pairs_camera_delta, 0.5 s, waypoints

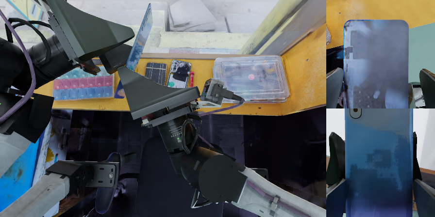R -52 -54 282, -37 -93 -4, 0 -5 100, 74. L -58 -112 273, 88 -47 0, 3 6 -100, 86. Camera 570, -3 -21 -98

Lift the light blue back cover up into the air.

R: position x=+2 y=-1 z=-2 rotation rx=-0.2 ry=-0.6 rz=+0.4 grip=-7 | L: position x=+0 y=-4 z=+6 rotation rx=-0.9 ry=-0.1 rz=-0.1 grip=+1
